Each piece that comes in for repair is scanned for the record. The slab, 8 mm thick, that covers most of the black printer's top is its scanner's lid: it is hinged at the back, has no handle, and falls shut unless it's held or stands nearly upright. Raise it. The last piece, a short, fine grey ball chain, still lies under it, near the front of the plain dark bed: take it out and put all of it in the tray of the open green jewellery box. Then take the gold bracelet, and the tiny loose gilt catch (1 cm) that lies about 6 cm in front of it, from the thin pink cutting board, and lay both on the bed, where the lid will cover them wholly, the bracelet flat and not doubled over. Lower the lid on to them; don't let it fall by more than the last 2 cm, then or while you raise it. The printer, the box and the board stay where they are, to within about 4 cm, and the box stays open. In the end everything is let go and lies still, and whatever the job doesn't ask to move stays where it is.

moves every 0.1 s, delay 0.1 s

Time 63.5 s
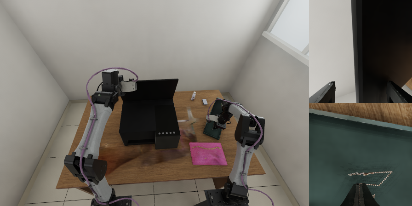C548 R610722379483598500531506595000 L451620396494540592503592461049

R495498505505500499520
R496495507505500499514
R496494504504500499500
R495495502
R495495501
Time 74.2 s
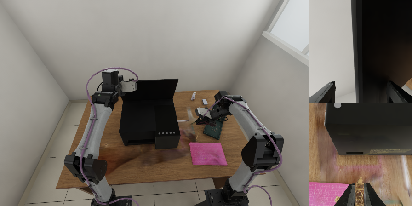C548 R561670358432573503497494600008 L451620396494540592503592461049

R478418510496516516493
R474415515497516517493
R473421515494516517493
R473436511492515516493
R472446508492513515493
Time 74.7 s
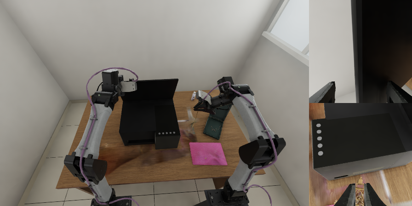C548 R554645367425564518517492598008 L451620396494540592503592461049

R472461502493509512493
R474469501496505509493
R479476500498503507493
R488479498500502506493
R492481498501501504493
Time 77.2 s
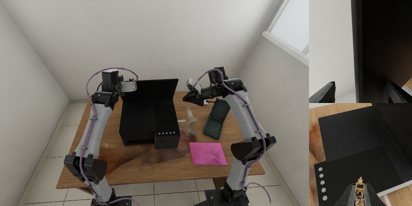C548 R538633370420557521526501596008 L451620396494540592503592461049

R500504502
R500503502
R500503502
R500503502
R499503502
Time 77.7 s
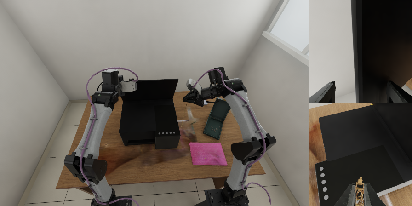C548 R538633370421557521526501596008 L451620396494540592503592461049

R499503502
R500503502
R500503503
R500503502
R500502502
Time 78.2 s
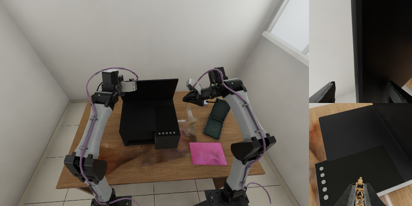C548 R538633370421557521526502596008 L451620396494540592503592461049

hold
hold
hold
hold
hold
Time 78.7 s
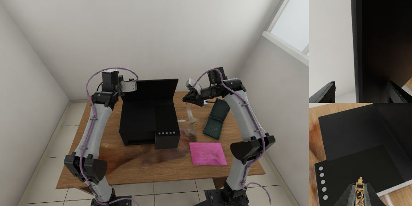C548 R538634371421557521526502596008 L451620396494540592503592461049

hold
hold
hold
hold
hold
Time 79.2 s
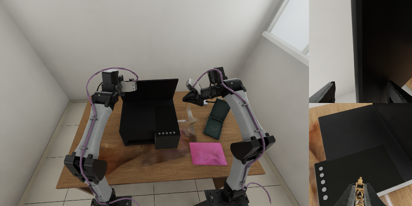C548 R538634371421557521526502596008 L451620396494540592503592461049

hold
hold
hold
hold
hold
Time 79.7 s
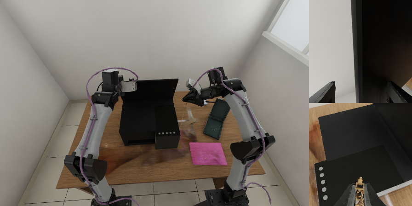C548 R538634371421557521526502596008 L451620396494540592503592461049

hold
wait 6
R491504503
R483508507
R477513511
R473518514
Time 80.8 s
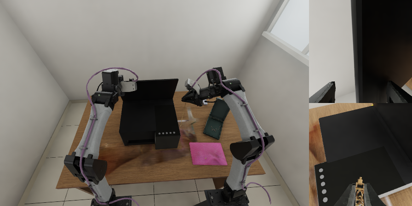C548 R535634371420557520525501597008 L451620396494540592503592461049

R473528516500501500493
R473533516500500500493
R480527514
R479526513502500499493
R476529513503500500493
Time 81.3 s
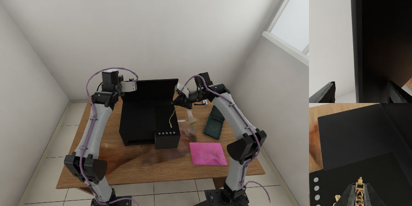C548 R525644373419557516522503598008 L451620396494540592503592461049

R479526512
R477529512501499500493
R476528514502499500493
R480525512
R478530511501499499493
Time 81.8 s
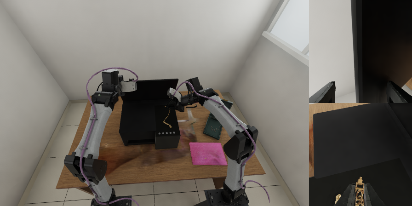C548 R516654375419557513518503598008 L451620396494540592503592461049

R476531512502499499493
R480527511
R478531511502500499493
R477533511502500500493
R481527512
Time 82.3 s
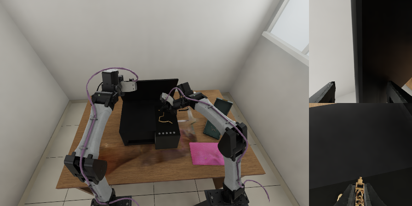C548 R507664377418557509513503599008 L451620396494540592503592461049

R480530512501501499493
R481540513499501497493
R482545514498502495493
R484549515497504493493
R488547515495505492493
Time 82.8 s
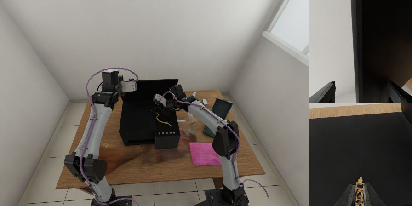C548 R493667378413550507507497600008 L451620396494540592503592461049

R493541519494506491493
R491523520497505494493
R488509518499504496493
R486505516499504497493
R484505515498503498493
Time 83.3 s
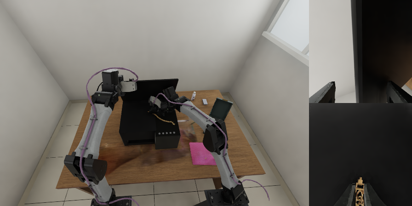C548 R490677385417555509511500599008 L451620396494540592503592461049

R489506509498502498515
R496508504497502497515
R502508501497503497512
R502506501498503498500
R502505502499503498500
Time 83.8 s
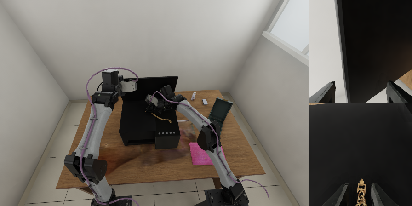C548 R486677388417556508510501599021 L451620396494540592503592461049

R502505502499503498500
R508492498
R513479492
R525474485499504497500
R534467478500506496500
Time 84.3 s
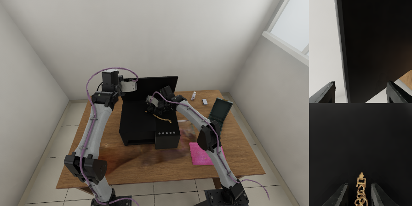C548 R488679386420559508513504599022 L451620396494540592503592461049

R540466477501507495500
R542467481502509496500
R543475483502510495500
R544484482500510494500
R532485489502508495500
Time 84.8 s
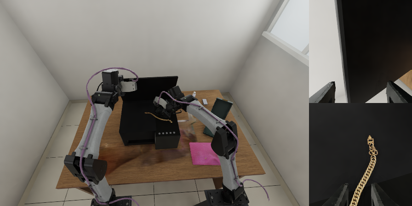C548 R504673376427567513523506597022 L451620396494540592503592461049

R532484488502508495500
R535485484501508495500
R542487479500509493500
R535485484501508495500
R535484484501508495500
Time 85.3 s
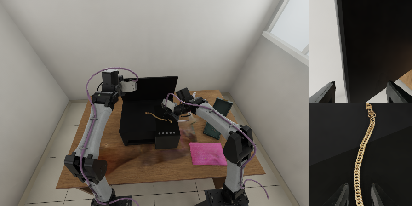C548 R515672372434572518532505595022 L451620396494540592503592461049

R537488482500508494500
R543491478498509493500
R535490482499507494500
R535490481499508494500
R536492479498508493500
